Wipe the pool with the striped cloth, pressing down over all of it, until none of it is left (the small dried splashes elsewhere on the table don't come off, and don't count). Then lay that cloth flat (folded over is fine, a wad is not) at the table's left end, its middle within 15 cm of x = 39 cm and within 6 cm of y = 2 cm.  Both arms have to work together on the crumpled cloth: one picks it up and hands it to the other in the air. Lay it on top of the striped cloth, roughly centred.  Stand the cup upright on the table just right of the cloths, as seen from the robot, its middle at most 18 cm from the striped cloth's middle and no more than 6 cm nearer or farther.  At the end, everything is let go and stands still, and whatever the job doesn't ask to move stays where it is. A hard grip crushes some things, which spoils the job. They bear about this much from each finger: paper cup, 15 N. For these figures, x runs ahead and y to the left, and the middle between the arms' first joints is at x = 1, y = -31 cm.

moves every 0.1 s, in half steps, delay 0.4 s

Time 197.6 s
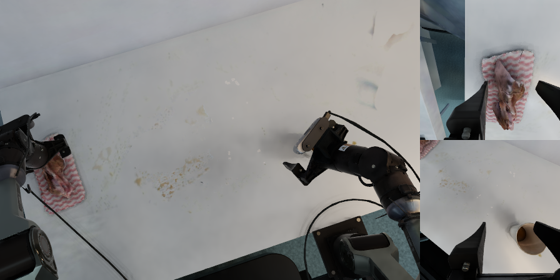C576 R552722299457580541565496576096 L398748299489599508588505548088

R561514501500526496500 L505446433524508512505
R546512503500520496500 L504464440523508510500
R523528514503512497500 L499466444529508512500
R503544524503506497500 L499466440531510513500
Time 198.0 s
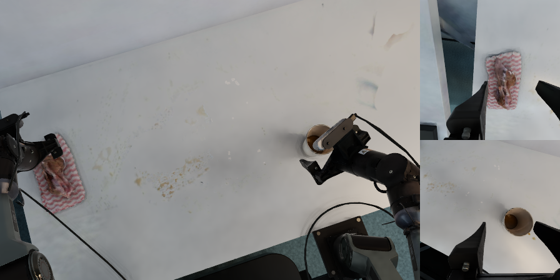C576 R563722298464581547577498564096 L398734297486598516588505547089

R497546529505504496500 L500468442531510513500
R492540529 L500470448529510512507
R493532526 L500474457525508509507
R494524522 L500476463521506509500
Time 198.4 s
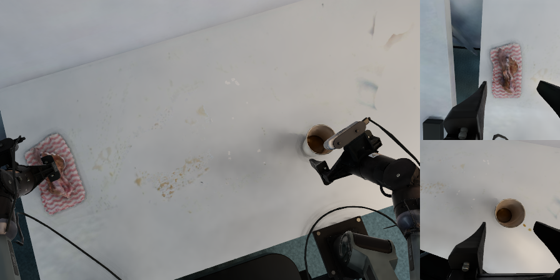C576 R568726298469581549583498556096 L398729285481594529590504543092

R496520517 L499480470518504508500
R497516514 L499482477516504507500
R498512512 L501486487510502504500
R497510510502500499490 L501488491510502503500
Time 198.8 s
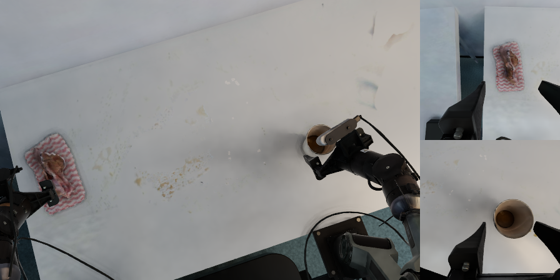C576 R567733302470582549584497554096 L398725276478588543592504539098

R497512510502500499490 L501488491510502503500
R497514510501498497495 L500488489510502503500
R498514512 L502488488508502503500
R496514512 L502488488508502503500
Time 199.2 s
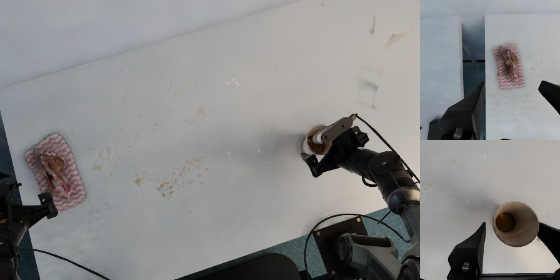C576 R566736304471581550584497554094 L398723273477584549593504537099

R497510510 L501490491507500501500
R500506506 L501492497
R502502504 L503492501
L503494501
